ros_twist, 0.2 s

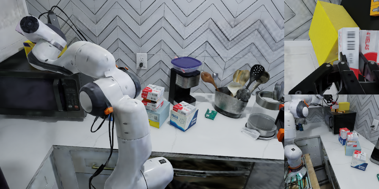R 651 475 480, 86 21 -46, -41 -25 -88, 24. Camera -502 21 835, 86 -5 -51, -5 -100 1

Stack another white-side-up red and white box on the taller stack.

twist: {linear: {x: 0.000, y: 0.001, z: 0.002}, angular: {x: 0.00, y: 0.00, z: 0.00}}
gripper: {position: 0.000}
